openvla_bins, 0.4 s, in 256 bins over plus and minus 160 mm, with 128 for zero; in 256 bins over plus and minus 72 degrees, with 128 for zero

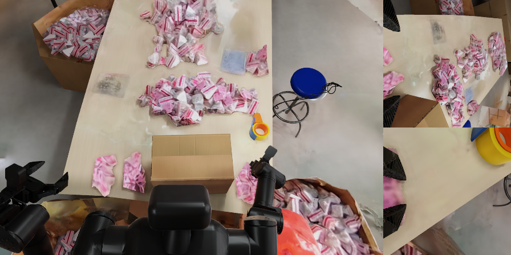R 373 227 1587, 20 13 97, 79 56 -24, 40. L -482 137 1038, 29 -44 85, 92 37 -12, 95. Camera 1547, 1 -43 -90

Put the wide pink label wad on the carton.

112 163 112 127 128 128 108 128 128 128 128 128 128 255
